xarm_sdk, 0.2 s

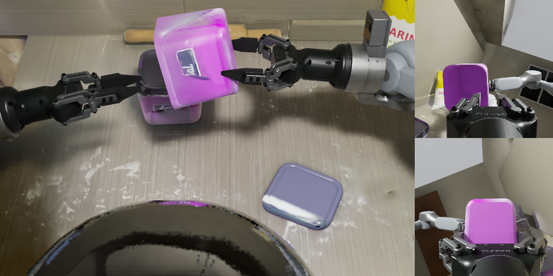R 542 -14 254, 2 100 9, 94 1 -35, 98. L 481 114 263, 17 -98 13, -93 -12 34, 31. Camera -24 -19 845, 58 3 -82, 2 -100 -2
right.set_servo_cartesian([542.4, -13.6, 253.9, -75.3, -68.5, -14.9])
right.set_gripper_position(822)
left.set_servo_cartesian([480.7, 113.6, 263.1, 69.7, -68.7, 28.7])
left.set_gripper_position(256)

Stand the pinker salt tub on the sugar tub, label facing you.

right.set_servo_cartesian([541.5, -10.3, 258.3, -70.1, -67.9, -19.7])
right.set_gripper_position(672)
left.set_servo_cartesian([477.3, 112.5, 264.1, 71.2, -67.7, 27.7])
left.set_gripper_position(265)
